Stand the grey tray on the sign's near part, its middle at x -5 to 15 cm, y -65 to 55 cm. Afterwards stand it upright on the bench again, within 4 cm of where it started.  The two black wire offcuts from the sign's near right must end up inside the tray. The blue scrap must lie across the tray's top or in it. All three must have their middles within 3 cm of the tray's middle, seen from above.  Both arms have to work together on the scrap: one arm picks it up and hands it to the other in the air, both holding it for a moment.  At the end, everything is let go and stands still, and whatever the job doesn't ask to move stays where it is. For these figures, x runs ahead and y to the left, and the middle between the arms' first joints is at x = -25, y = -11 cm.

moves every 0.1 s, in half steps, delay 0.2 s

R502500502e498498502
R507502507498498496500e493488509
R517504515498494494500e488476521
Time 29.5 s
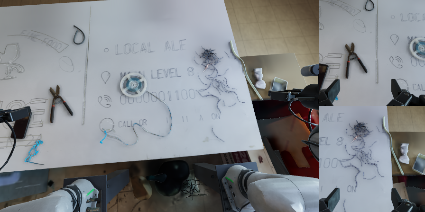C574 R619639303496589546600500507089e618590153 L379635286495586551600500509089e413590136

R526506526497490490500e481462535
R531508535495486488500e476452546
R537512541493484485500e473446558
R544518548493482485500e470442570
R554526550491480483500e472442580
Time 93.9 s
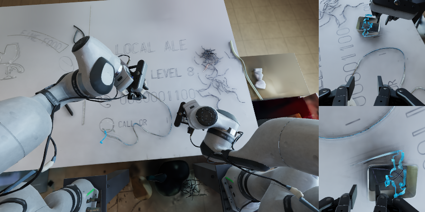C574 R550718290505599514534485593036e599564229 L489676316547588490480499402044e417567222

hold
hold
R500506500500500500490
R502512502500500500490
R502516502500500500493
R502514504
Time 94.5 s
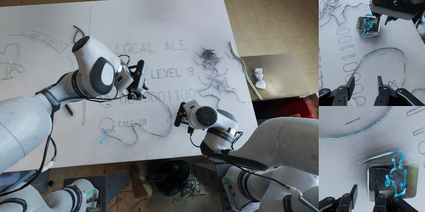C574 R550719290505599514534485593029e598564229 L489676316547588490480499402044e417567222

R502512504
R502514504
R502516504
R502516504
R502514504500498500500
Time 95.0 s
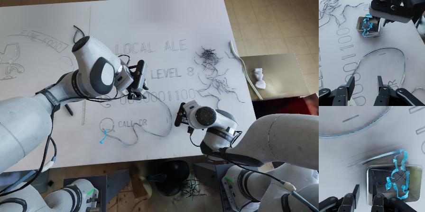C574 R550722291505599514534485593026e595566232 L489676316547588490480499402044e417567222

R502512504
R502514504
R502514504
R502514504
R502514504
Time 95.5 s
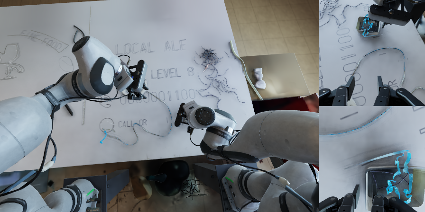C574 R551726291505599514533486593026e592567236 L489676316547588490480499402044e417567222

R502514504
R502510502
R500504500
hold
hold
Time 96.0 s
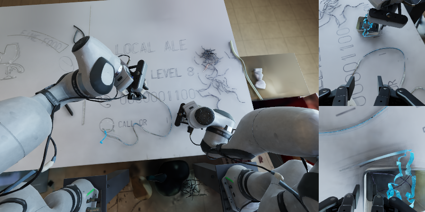C574 R551729292505599514533486593026e589569239 L489676316547588490480499402044e417567222

hold
R498498500500500498474
R500498500500498498474
R500498500500500500477
R500500500500500500486
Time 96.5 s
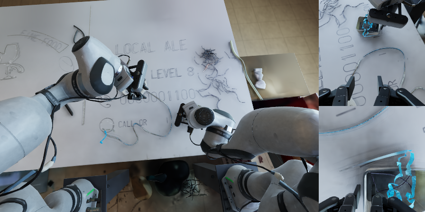C574 R551729292505599514532485593018e589569239 L489676316547588490480499402044e417567222

R500500500500500500495
hold
R500480500
R500462500
R500444498
